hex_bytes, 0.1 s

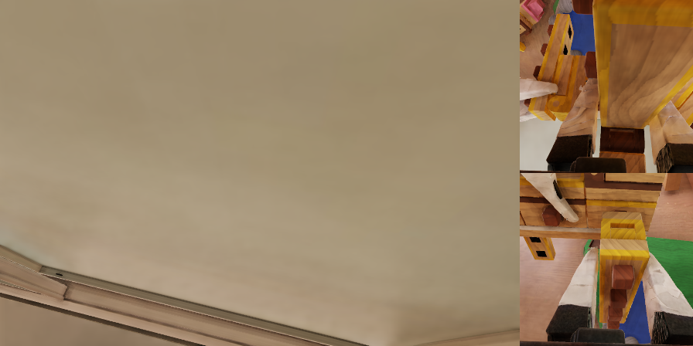R 15 765 337, 98 18 -7, -10 16 -98, 31. L 94 743 368, -2 98 -21, 99 0 -11, 31. Camera 952, 0 89 46, 100 0 0

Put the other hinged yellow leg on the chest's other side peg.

8017F9805800800800FFF800800800800800800FFF
